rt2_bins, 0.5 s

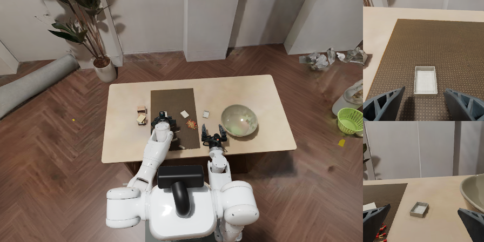R 503 -195 90, 99 2 -13, 1 -100 -6, 85. L 585 99 50, 76 4 -64, 7 -100 3, 48. Camera -118 -1 1262, 49 -1 -87, -3 -100 -1

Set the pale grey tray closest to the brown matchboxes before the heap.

0 128 128 128 128 128 128 0 129 127 121 132 129 131 116
